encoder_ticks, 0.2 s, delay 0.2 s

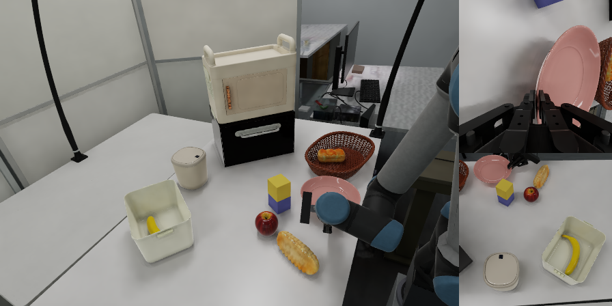R joints -179 -79 152 -176 -132 -19, 331 -25 61, 17 -66 -73, 19 -70 68, 5. Camera 170 690 758, 51 -68 -53, -83 -55 -10
9,1144,3782,51,551,1833,5

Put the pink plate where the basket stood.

84,950,3811,211,556,1825,0
